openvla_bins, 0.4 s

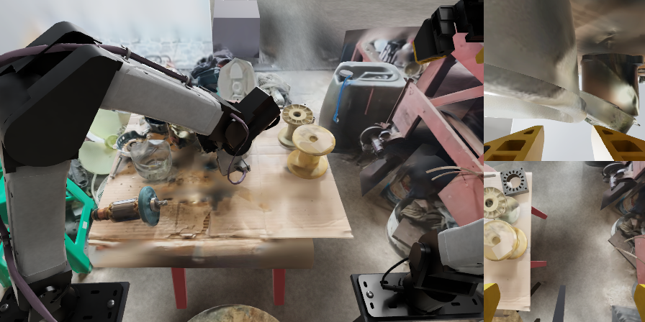R 344 -171 466, -4 22 97, 100 -2 4, 94. L -70 -76 687, -33 -20 92, -89 41 -22, 32. Camera 551, 1 -67 -75

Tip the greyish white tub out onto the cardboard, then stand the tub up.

128 128 128 128 128 128 255 127 132 137 128 129 128 87
